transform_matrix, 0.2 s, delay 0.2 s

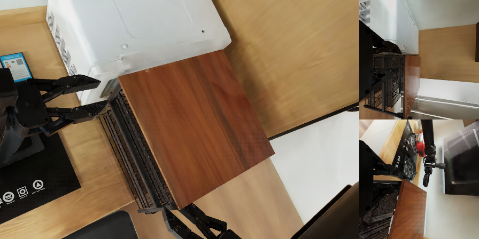R 133 -107 224, 87 41 -26, 42 -91 1, 19. L 398 -31 254, 6 -99 -13, -100 -6 0, 38. Camera 197 153 817, 16 -51 -85, -36 -83 43
right matrix: 0.236 0.423 0.875 0.133 0.116 -0.906 0.407 -0.107 0.965 0.005 -0.263 0.224; gripper: 0.019
left matrix: 0.008 -0.998 0.056 0.398 -0.132 -0.057 -0.990 -0.031 0.991 0.001 -0.132 0.254; gripper: 0.038

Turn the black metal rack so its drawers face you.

right matrix: 0.236 0.422 0.875 0.133 0.116 -0.907 0.406 -0.107 0.965 0.005 -0.263 0.224; gripper: 0.020
left matrix: 0.012 -0.998 0.059 0.399 -0.139 -0.060 -0.988 -0.028 0.990 0.004 -0.139 0.250; gripper: 0.039
